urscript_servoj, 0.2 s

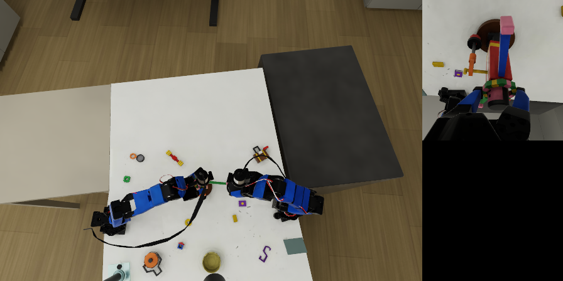R joints 33 -30 -4 86 93, 64 -114 204, 21 58 -78, 94 -35 -1, 35. L joints -22 24 -35 67 91, 90 -4 127, 15 -54 -83, 97 24 2, 47. Camera -25 -43 894, 33 -1 -94, -8 -100 -1
servoj([0.5714, -0.5259, -0.0618, 1.5020, 1.6184]) # right
rq_move(177) # right
servoj([-0.3831, 0.4179, -0.6173, 1.1664, 1.5935]) # left
rq_move(150) # left

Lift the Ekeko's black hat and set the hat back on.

rq_move(188) # right
servoj([-0.3832, 0.4339, -0.6260, 1.1710, 1.5967]) # left
rq_move(161) # left
